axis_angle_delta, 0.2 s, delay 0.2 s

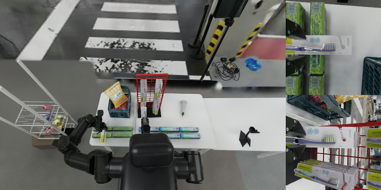R 457 11 180, 93 4 -38, 5 -100 0, 21. L 376 400 79, 9 1 -100, 4 -100 0, 37. Camera -89 33 1429, 54 0 -84, 1 -100 1

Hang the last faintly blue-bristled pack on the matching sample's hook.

right position: 2.0 0.0 -1.0; rotation: -0.01 -0.77 0.64 0.7; gripper: 1.4
left position: 0.0 0.0 -1.5; rotation: 0.02 0.98 0.18 0.2; gripper: 3.0
